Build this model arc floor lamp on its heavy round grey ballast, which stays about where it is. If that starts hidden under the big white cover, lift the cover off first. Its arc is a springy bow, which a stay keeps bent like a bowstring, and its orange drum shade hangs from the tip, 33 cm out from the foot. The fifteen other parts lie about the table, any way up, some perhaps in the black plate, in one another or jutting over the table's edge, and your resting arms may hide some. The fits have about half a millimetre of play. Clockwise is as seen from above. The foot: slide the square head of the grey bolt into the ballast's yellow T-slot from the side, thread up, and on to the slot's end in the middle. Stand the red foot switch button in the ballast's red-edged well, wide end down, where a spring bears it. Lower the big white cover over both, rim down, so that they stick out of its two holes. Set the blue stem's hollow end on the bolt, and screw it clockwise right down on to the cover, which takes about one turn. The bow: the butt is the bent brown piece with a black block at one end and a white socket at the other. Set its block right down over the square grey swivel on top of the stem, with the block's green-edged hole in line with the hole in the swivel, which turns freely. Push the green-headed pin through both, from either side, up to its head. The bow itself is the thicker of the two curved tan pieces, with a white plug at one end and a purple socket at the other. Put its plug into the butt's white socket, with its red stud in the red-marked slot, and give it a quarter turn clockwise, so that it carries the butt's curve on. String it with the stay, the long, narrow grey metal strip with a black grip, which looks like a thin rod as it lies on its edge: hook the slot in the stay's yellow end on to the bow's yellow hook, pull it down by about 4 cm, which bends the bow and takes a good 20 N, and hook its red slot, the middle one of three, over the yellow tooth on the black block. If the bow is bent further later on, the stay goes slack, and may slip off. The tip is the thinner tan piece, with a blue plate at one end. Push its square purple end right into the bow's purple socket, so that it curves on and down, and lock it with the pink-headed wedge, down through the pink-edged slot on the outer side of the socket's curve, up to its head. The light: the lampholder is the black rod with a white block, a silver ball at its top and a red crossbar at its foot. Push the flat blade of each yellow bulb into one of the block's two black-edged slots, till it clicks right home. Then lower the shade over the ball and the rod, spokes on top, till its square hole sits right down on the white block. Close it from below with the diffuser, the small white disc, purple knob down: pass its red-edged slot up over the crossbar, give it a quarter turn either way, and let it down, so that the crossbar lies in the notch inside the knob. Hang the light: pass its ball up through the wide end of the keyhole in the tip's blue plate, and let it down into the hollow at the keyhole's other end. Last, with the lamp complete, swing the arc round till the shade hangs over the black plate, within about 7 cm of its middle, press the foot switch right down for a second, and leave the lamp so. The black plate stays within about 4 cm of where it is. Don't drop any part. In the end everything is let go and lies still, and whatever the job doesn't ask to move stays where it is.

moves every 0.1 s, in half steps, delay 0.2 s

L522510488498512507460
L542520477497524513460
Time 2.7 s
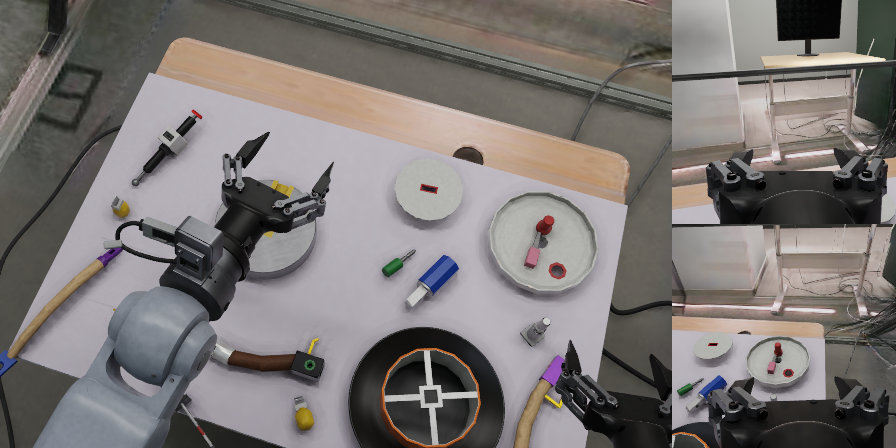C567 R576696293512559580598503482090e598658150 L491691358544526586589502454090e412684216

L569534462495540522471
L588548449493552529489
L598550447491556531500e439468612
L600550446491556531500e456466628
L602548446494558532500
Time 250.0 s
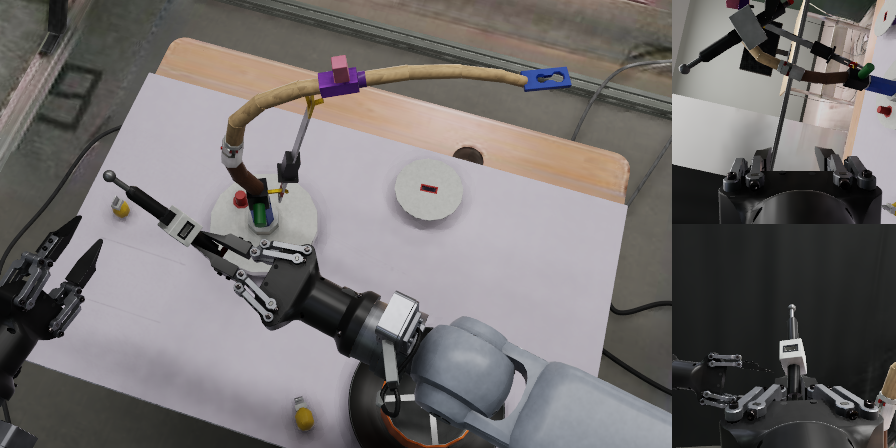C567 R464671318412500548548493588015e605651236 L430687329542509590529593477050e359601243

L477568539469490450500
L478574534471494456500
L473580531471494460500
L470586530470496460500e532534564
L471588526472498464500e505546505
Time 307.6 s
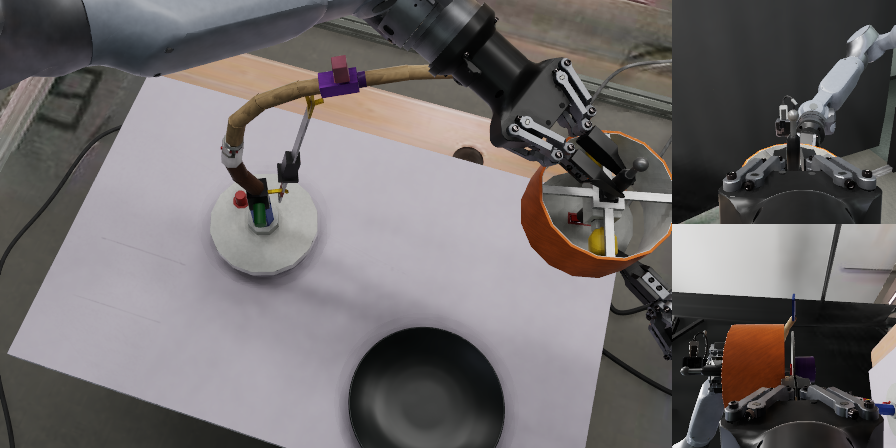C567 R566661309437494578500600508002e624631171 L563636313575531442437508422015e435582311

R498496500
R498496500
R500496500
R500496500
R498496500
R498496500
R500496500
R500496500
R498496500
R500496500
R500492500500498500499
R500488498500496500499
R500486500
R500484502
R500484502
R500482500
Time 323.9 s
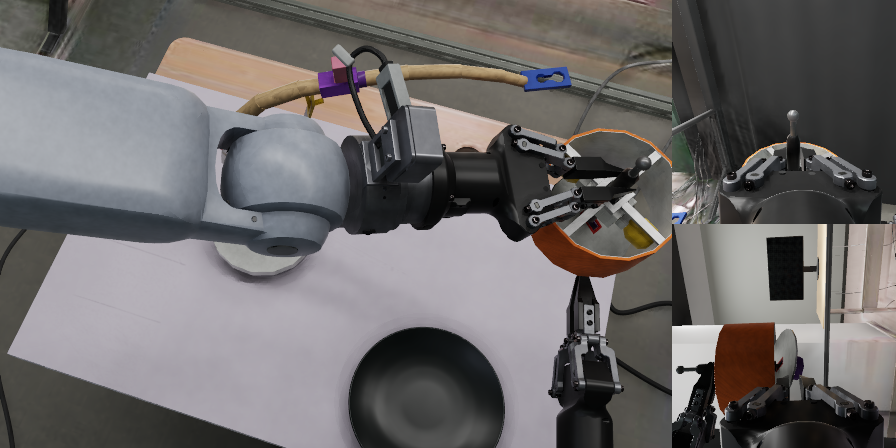C567 R558664303510493599500600507012e584664144 L564635316596525513510510401015e411575302

R498494457e478474454 L498510499
R496500450 L498506499
R497498470
R500492492
R502484501
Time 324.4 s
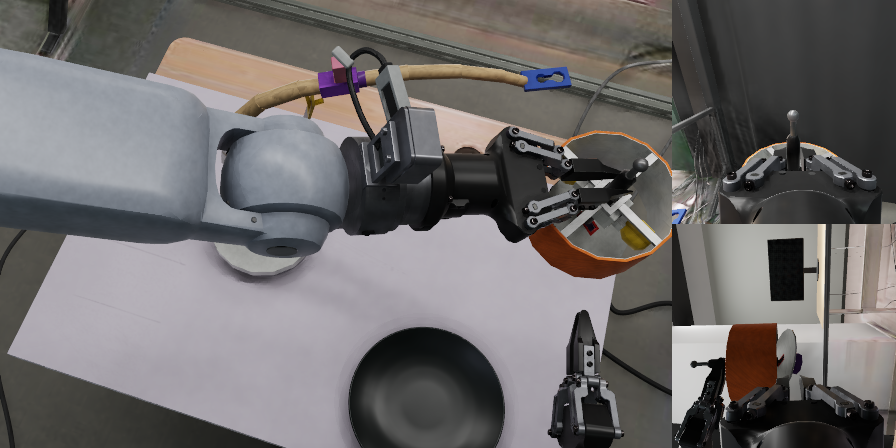C567 R557666295511493599500600507012e583660138 L564636316596525513510510401015e411575302

R500484500
R500486500
R500486502
R500486502
R500486502
R500486502
R500486502
R500488500
R502492500
R502496500
hold
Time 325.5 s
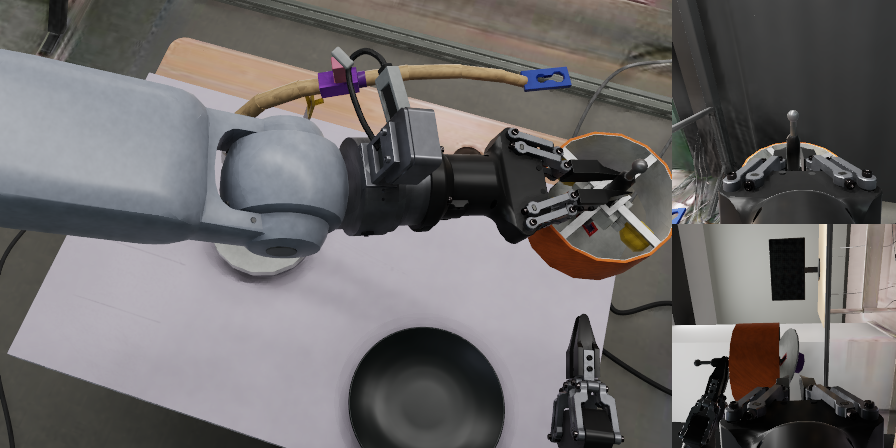C567 R557664295511492599500600508012e582659137 L564636315596525513510510401015e411575302

hold
R503506520518500498488
R504516540533500494488
R506534550531500492494
R506526550529498493500
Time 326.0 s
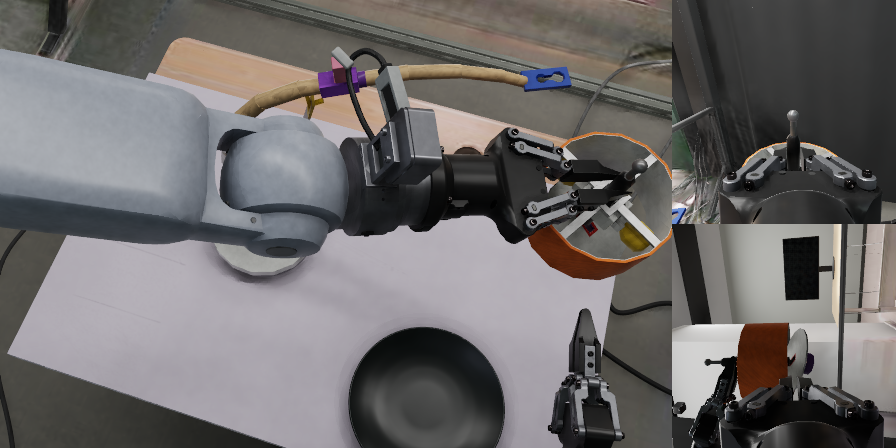C567 R558664298510478597502598522000e580664141 L564636315596525513510510401015e411575302

R507508544526500496500
R506498540518500498500
R499486523510500498500
R500482508
R498480500
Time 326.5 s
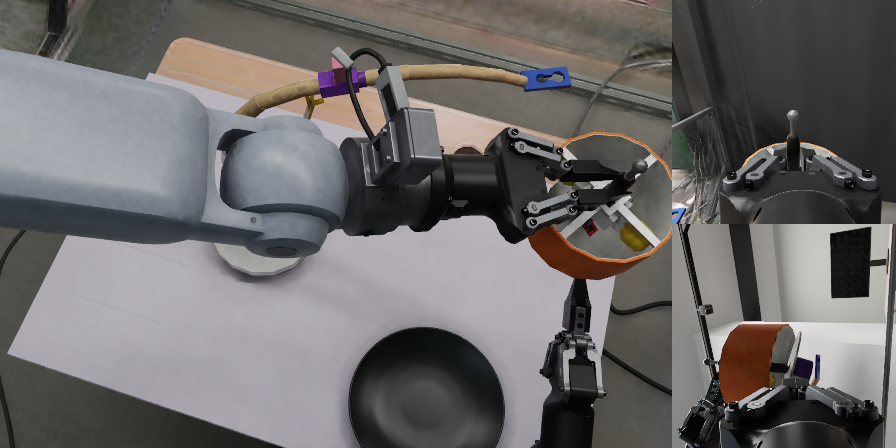C567 R559665308509459591506591541000e574676153 L564636315596525513510510401015e411575302

R498476499
R500482498
R500488498
R500492500
R500490500
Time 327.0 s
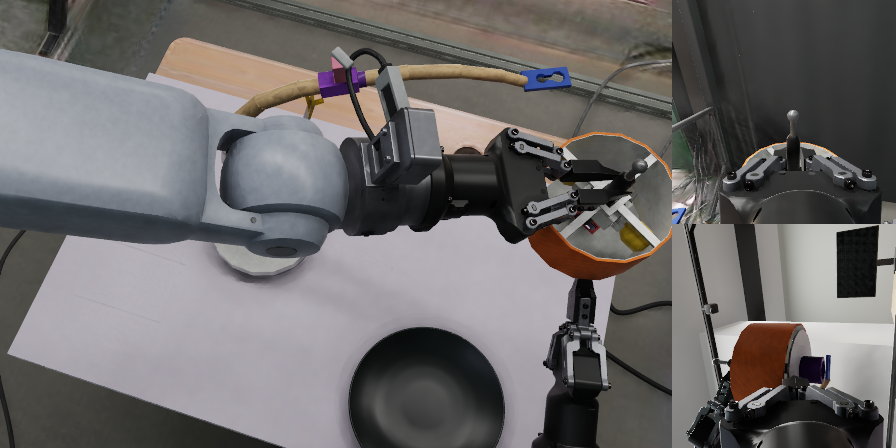C567 R559660308509459591506591541000e574677154 L564636315596525513510510401015e411575302

R500498500
R502504500
R502508500
R500508500
R500510500
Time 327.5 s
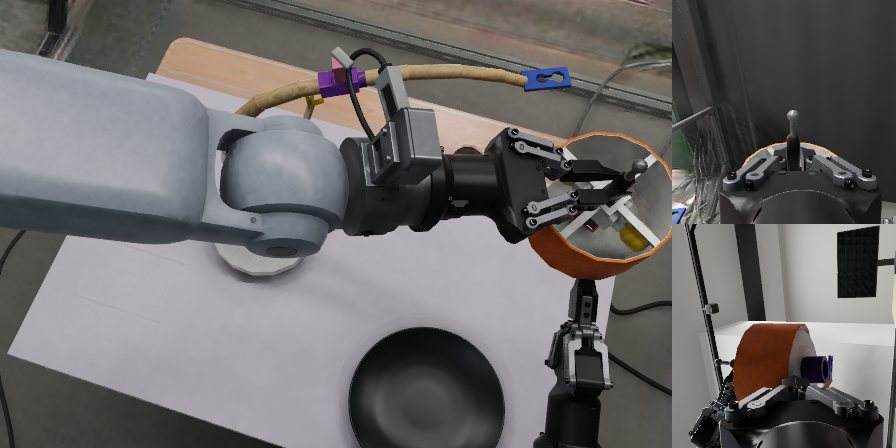C567 R559660308509459591506591541000e575676154 L564636315596525513510510401015e411575302

R498510500
R499510502
R498510500
R498512500
R499514502
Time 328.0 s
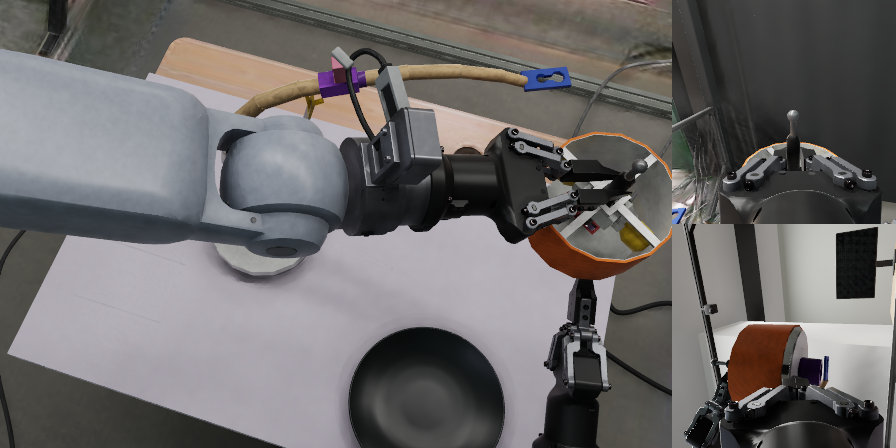C567 R559662308509459591506591541000e574677154 L564636315596526513510510401015e411575302

R499510502
R499504502
hold
hold
R497492503508498500500
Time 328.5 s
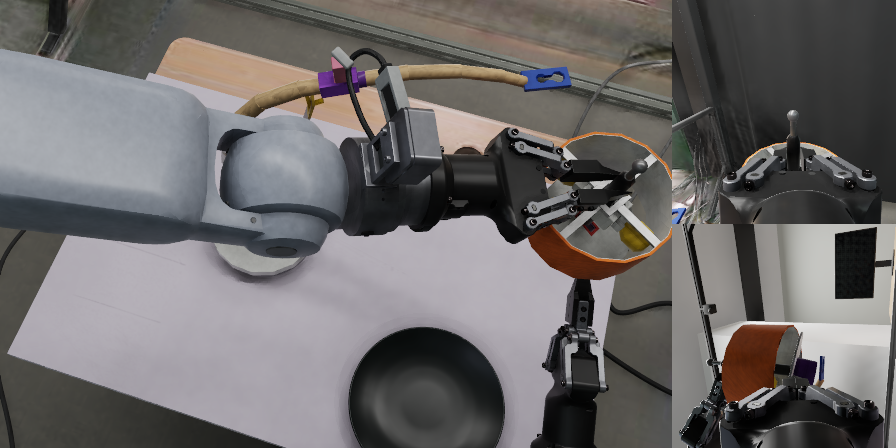C567 R559664308509459591506591541000e573678155 L564636315596526513510510401015e411575302

R497486503518498500500
R499488506518500500500
R499492506516500498500
R499490504512500497500
R500494502
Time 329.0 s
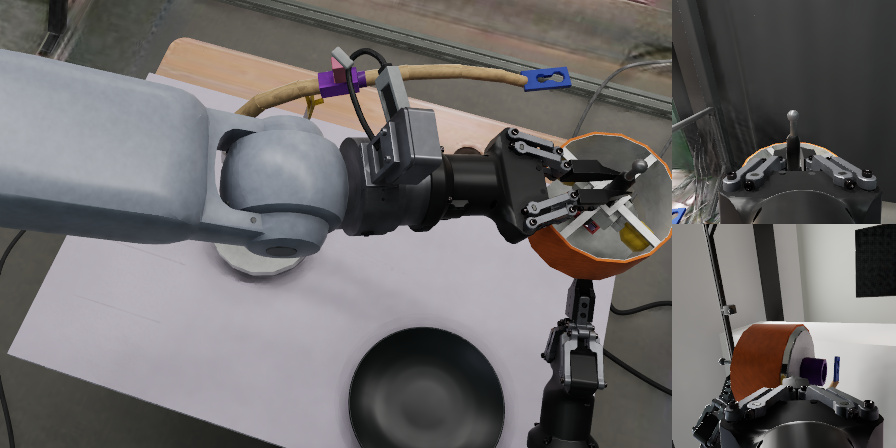C567 R559660309508447584506585553000e572680159 L564636315596526513510510401015e411575302

R498492500504500499500
R498490500506498501500
R500492500
R500494500504500499500
R500498500
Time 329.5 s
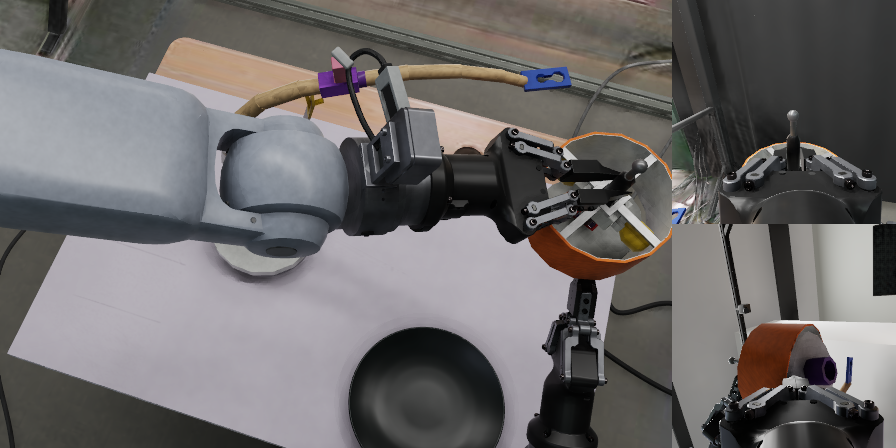C567 R559658309507443582507582557000e571682162 L564636315596525513510510401015e411575302

R500504502
R498508500
R498510500
R499510502
R499510502
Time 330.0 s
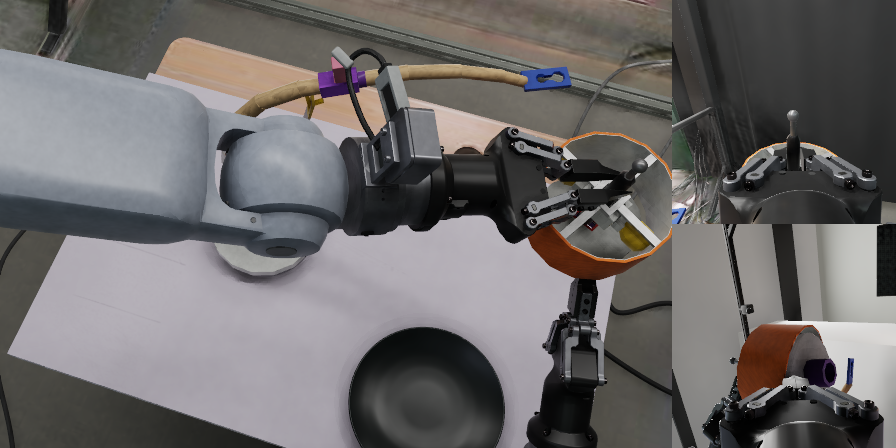C567 R559659309508442581507581558000e570682162 L564636316596525513510510401015e411575302

R498510500
R498510500
R499518496496500501500
R498526490494500501500
R498534484492500500500
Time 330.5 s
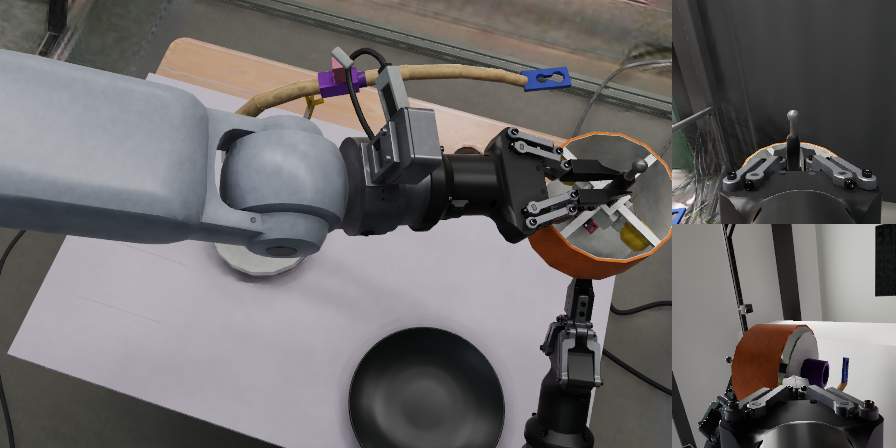C567 R559662309508442581507582557000e570682162 L564636316596525513510510401015e411575302

R498534484492500500500
R500522490
R499508496
hold
hold
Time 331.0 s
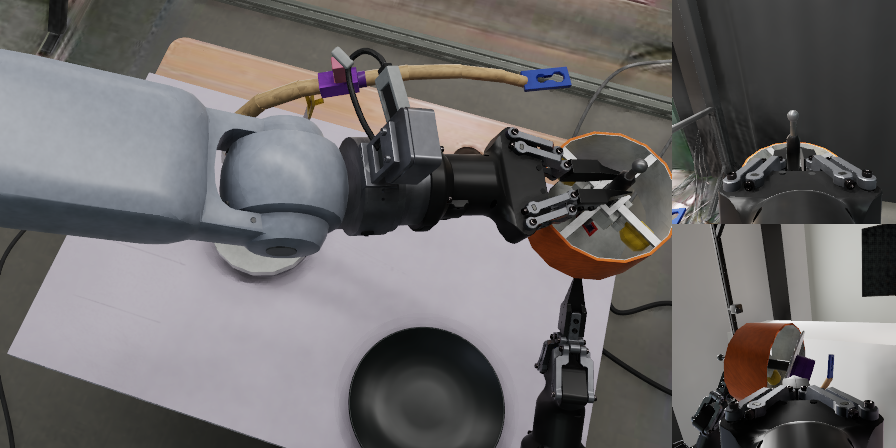C567 R559667306508446584507584553000e570681160 L564636316596525513510510401015e411575302

R502506500503502487520
R504508501508506475520
R512512505514510457516
R514514505518514446505
R519518510519516442533
R517518510518514440533
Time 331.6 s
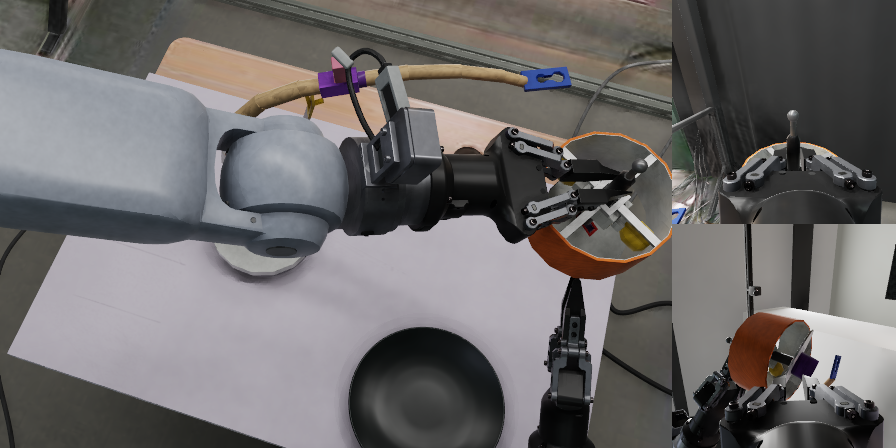C567 R559669306496437578533573560019e573682165 L564636316596525513510510401015e411575302

R518512516518516440523
R517508520520516439507e514506548
R512502524520514439500e508508549
R519498528519516444500
R516494525517514453500
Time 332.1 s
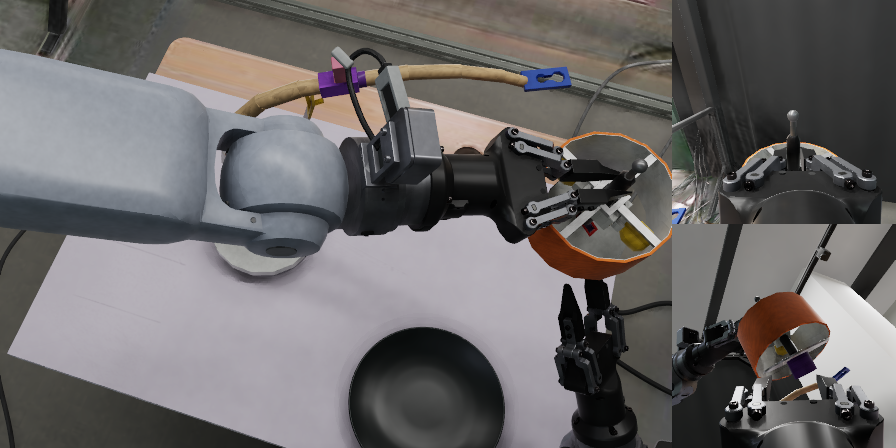C567 R562672310468434568571531563051e578683177 L564636316596525513510510401015e411575302

R511494520515510459500
R507496513509508471500e486508520
R508496508506506482500e472514513
R509498504503504495500
R507500502
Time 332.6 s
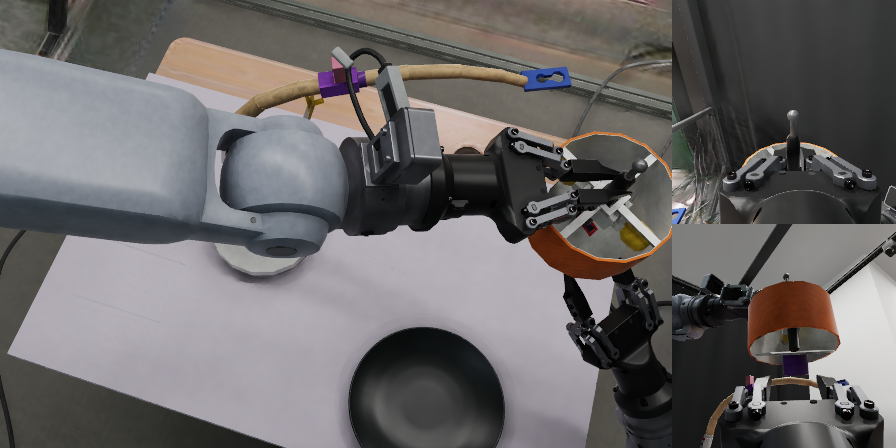C567 R564671314453439564581499559051e581684184 L564636316596525513510510401015e411575302

hold
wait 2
R494486510502496500500
R486476518503492497500
R481472523503494497500
R481478521e476512518
